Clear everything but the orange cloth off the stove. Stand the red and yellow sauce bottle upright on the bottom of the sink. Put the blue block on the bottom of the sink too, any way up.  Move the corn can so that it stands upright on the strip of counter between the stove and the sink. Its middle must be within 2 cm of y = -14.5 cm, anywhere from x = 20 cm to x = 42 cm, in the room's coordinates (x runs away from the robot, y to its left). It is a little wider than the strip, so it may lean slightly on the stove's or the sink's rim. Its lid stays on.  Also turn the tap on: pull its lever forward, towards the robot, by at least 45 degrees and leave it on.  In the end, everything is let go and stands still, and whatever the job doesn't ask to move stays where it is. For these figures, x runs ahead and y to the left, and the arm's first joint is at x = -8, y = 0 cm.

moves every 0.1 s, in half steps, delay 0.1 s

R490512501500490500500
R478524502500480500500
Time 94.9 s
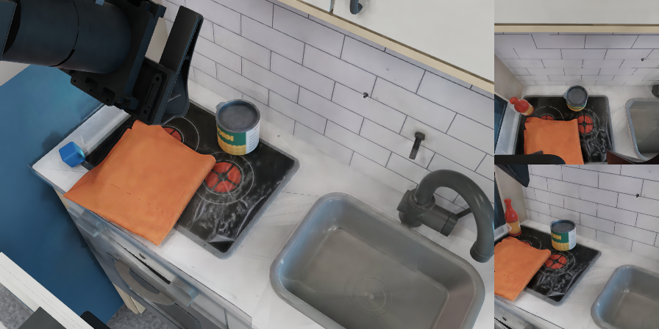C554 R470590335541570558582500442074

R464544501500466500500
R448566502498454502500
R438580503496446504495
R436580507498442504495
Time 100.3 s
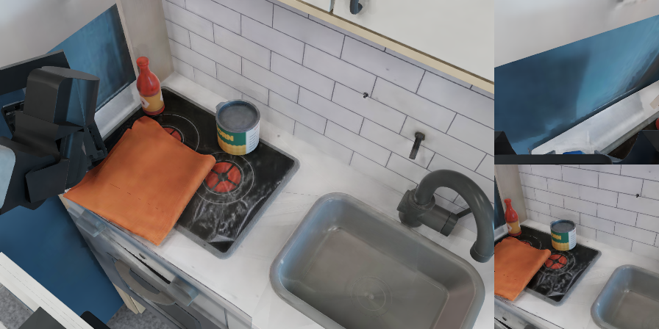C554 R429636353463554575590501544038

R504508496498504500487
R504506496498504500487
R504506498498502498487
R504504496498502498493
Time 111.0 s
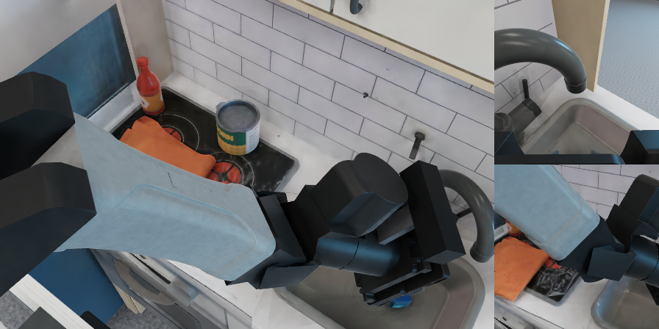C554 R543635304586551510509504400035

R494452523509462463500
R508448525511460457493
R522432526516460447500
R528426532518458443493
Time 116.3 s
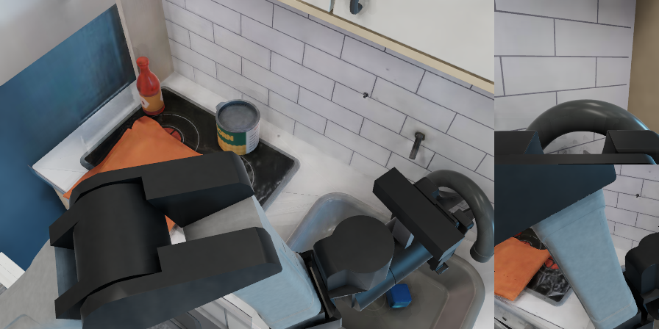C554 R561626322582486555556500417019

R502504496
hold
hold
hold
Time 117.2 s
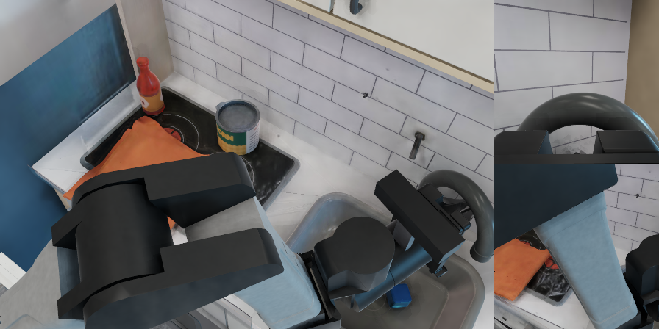C554 R562627321583486553554501416008

R498498502498498500495
R498498502498498500495
R498498502498498500495
R494496494498498500506
R487492489498498502500
R483490483498498504500
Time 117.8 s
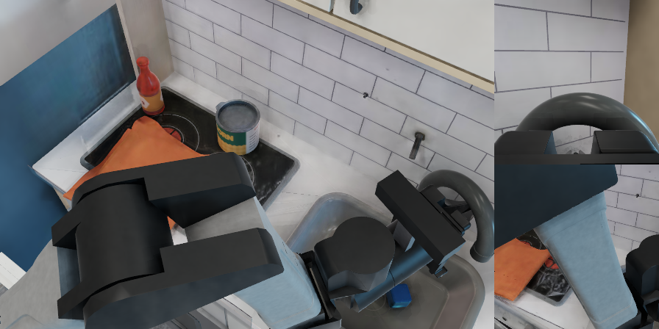C554 R562627321584486553554501416007

R474488480498496506500
R472488474499496508500
R470490472499496508500
R470494472499496508500
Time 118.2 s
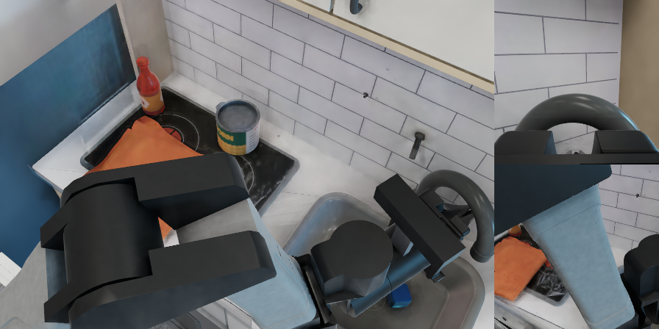C554 R560627319584488553554503416007

R470498472498496506500
R470502474498496506500
R470506474498496506500
R470508474499496508500
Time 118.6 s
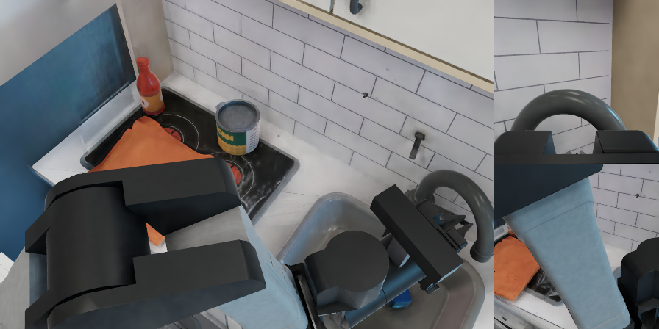C554 R558627315584491553554505416007

R470512474499496508500
R475508482498496506500
R479502487
R481498491498496502514
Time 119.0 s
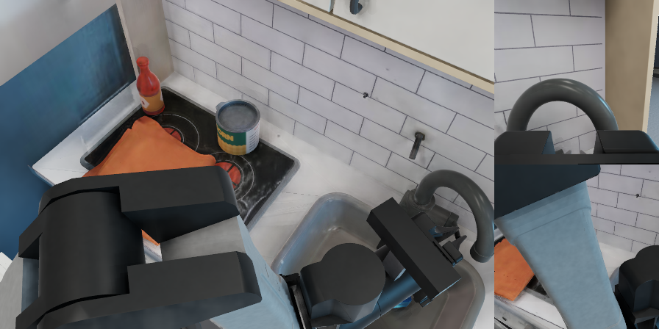C554 R556629313584493553554506416008

R481498491498496502512
R483496493498496500509
R490486495
R494480496
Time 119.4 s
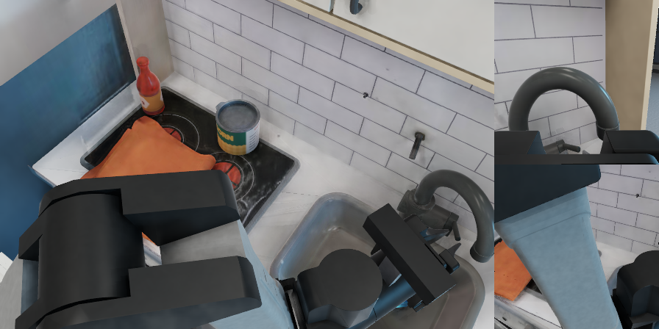C554 R554631312584496554555507416018

R498478498
R500482498
R500492498
R490494497494500502500
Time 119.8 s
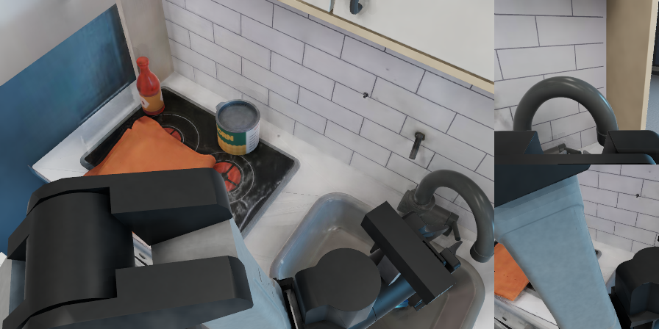C554 R554629312583495555555506417019

R479492493491500509500
R473486492487500511500
R475486494487500511500
R479500493485500513500
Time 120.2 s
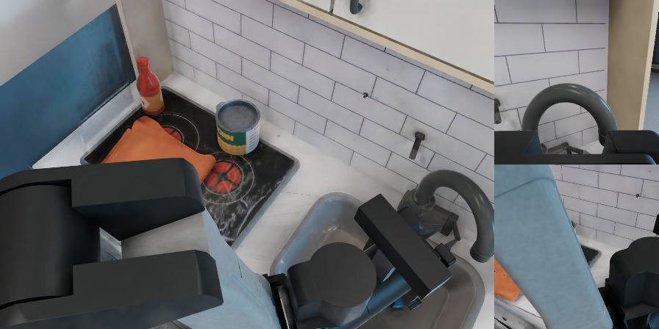C554 R551625311583498555555505417019

R480518495485500515500
R482528497487500517500
R482528497489500515500
R482522497489500515500
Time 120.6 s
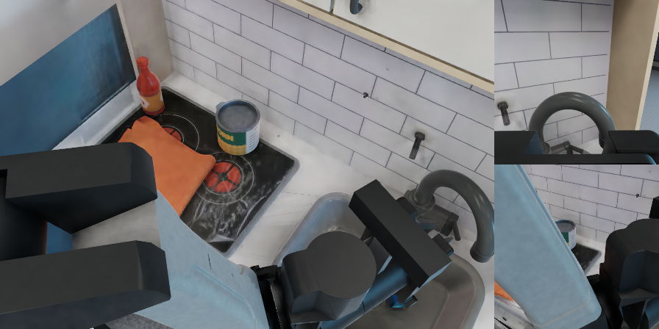C554 R548623310583504555555502417019

R482516497489500513500
R486512499493500511500
R492514501494500506500
R494520502496500506500
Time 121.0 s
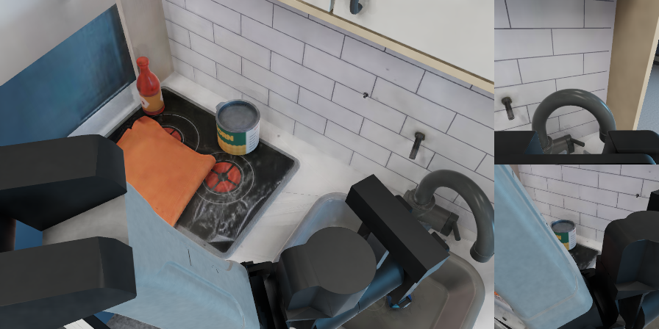C554 R546622309583508555555501417019

R494522502497500508500
R496520502496502506500
R496518504496502506500
R498514502
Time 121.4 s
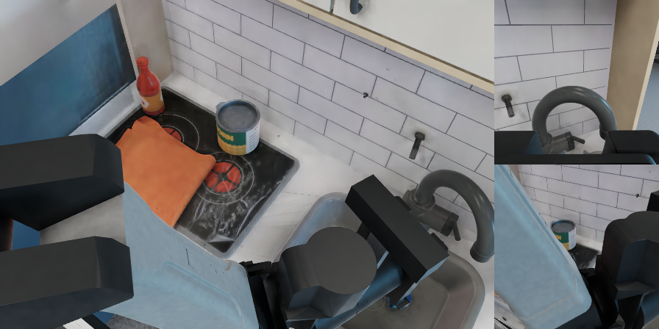C554 R546624309583510555555501417019

R500510500
R500506500
R500504500
hold
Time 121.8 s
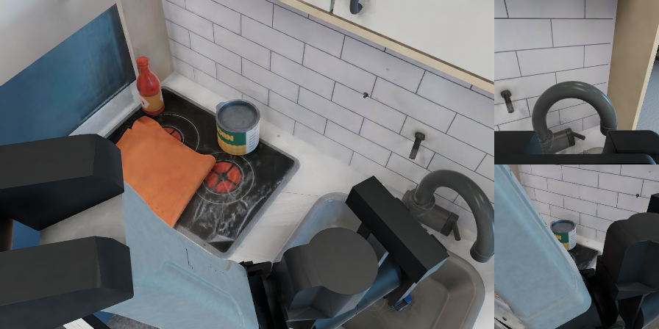C554 R545625309583512555555501417019

hold
hold
hold
hold
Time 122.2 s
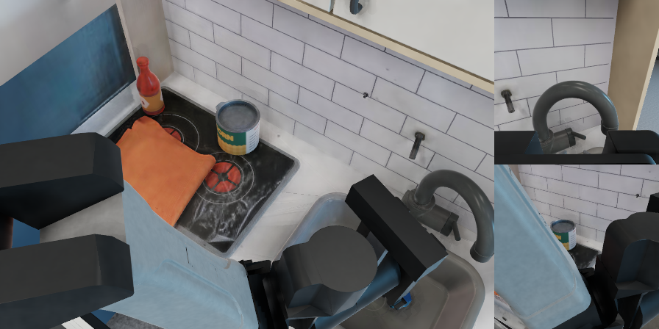C554 R545625309583512555555501416019

hold
hold
R475500514498496502506
R448502526496490504506
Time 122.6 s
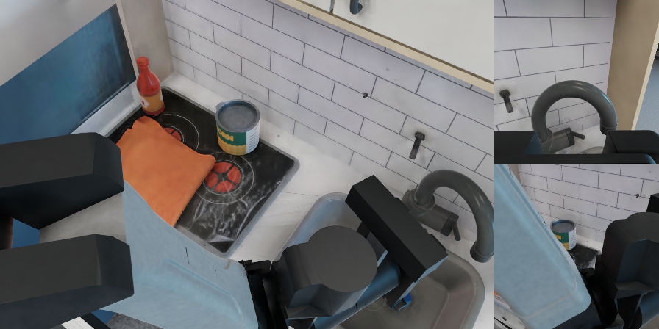C554 R545625309583512554554501416020

R425500538494488504511
R421488542494486502508
R423482540494486502505
R450486524496492502500
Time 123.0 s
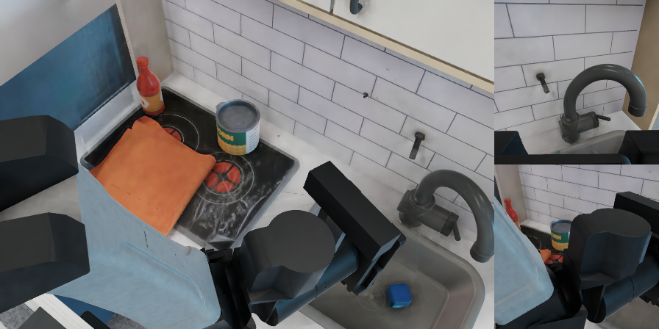C554 R533627315579518559560501420034

R449492522494492502508
R444500524494492504509
R424504532493490509505
R444498526494492506500
